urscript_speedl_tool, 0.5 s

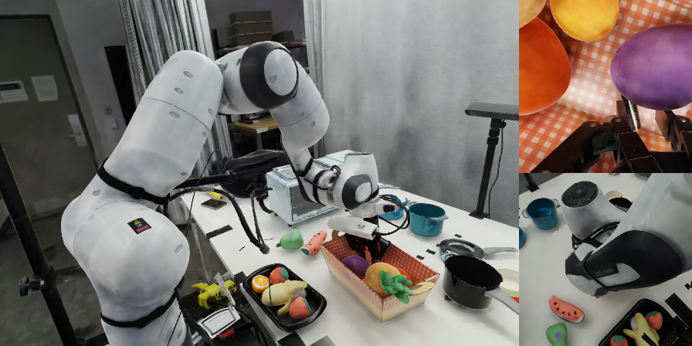R 258 580 714, 5 100 -7, -65 8 76, 34. Camera 614, -4 33 94, 99 13 0

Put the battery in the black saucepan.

speedl(in_tool([0.000, 0.000, -0.001, 0.00, 0.00, 0.00]), a=5)
rq_move(156)
